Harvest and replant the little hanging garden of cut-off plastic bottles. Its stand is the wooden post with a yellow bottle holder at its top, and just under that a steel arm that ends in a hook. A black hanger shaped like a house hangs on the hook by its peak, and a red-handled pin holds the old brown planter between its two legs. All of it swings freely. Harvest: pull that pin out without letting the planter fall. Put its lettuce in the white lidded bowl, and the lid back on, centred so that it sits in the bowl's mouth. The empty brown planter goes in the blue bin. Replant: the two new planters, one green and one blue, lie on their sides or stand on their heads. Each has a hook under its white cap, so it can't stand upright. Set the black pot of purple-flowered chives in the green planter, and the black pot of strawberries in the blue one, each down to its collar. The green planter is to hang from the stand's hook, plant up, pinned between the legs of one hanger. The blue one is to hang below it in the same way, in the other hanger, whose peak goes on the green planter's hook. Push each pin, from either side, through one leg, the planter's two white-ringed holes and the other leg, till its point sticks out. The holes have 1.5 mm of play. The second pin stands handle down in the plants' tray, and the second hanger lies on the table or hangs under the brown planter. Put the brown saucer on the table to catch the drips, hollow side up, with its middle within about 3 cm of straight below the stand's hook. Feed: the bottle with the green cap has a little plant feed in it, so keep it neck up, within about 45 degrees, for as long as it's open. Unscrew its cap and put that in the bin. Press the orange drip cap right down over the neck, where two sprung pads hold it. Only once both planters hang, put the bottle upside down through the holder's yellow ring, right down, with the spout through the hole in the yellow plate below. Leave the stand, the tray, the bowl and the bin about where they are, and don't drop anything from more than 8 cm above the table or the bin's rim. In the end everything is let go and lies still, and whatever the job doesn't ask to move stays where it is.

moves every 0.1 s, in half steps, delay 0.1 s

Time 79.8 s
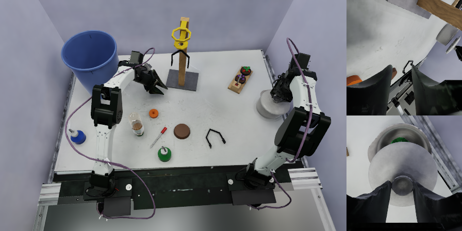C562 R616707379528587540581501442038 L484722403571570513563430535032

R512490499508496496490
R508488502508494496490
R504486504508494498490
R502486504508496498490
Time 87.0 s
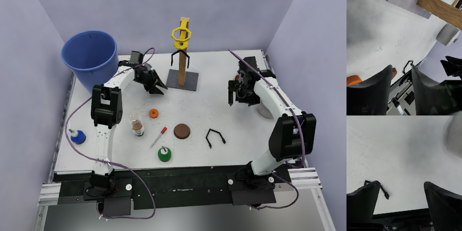C562 R570710372505593536600496496078 L484722403571570513563430535032

R444526463482490495505
R430532460478486495500
R416532459478482495505
R418528461478482495505
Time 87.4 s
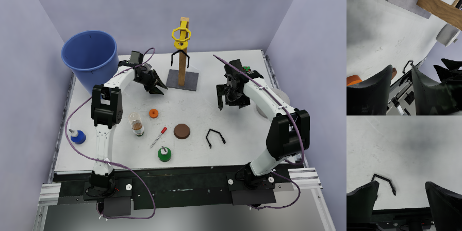C562 R559713368502595531600496507084 L485722403571570513563430535032

R422522465480482495500
R420514471484482497500
R415510473484482499500
R416510471484482499500
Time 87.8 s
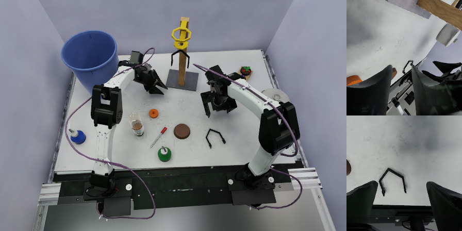C562 R547718364500597523597495522087 L485722403571570513563430535032

R441504477488490499500
R443506475486490497500
R439506472486490497500
R423510474484484497500
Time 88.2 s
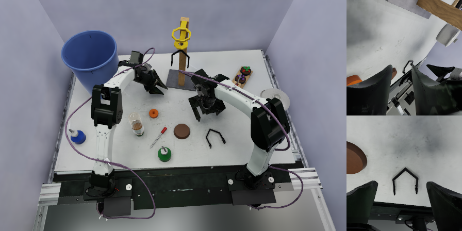C562 R535720361498598518594496534087 L485722403571570513563430535032

R412514467482480497500
R412516463480478497500
R424512466482482497500
R449506473484488497500
